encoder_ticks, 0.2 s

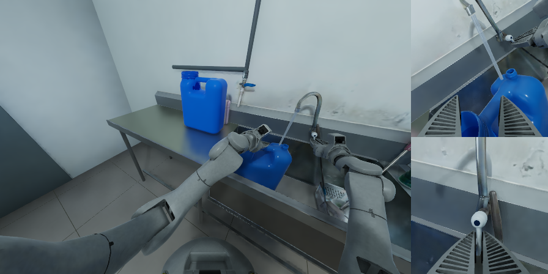R joints -50 -14 39 -110 -6 -35 25, 619 -636 415, 92 -33 -20, -29 -93 21, 10. L joints 24 -4 51 -112 24 59 -25, 573 -290 458, 66 -68 -34, -74 -48 -47, 71. Base. Camera 46 24 806, 84 -1 -55, 0 -100 1
1481,1890,2487,799,1976,1652,2333,10,2316,2004,2626,769,2325,2719,1765,71,0,0,2048

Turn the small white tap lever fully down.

1510,1937,2525,820,2036,1664,2342,5,2316,2004,2626,769,2325,2719,1765,71,0,0,2048
